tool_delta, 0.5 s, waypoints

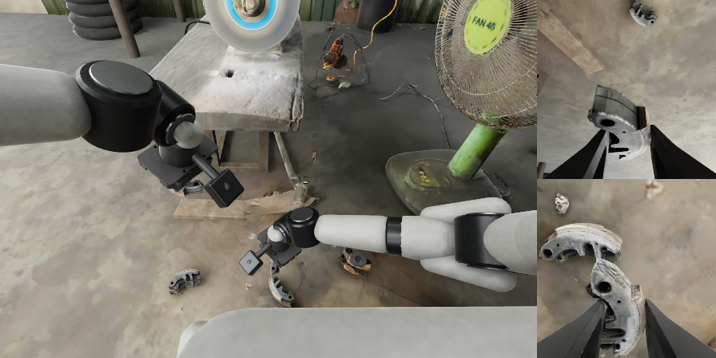R 26 672 344, -1 100 -1, -64 0 77, 32. L -156 339 321, -29 94 20, -56 0 -83, 32. Base. Camera 775, 0 72 69, 100 0 0

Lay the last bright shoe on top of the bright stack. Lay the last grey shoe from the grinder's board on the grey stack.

R511478494501499421468 L516527637486497451468 B500500500
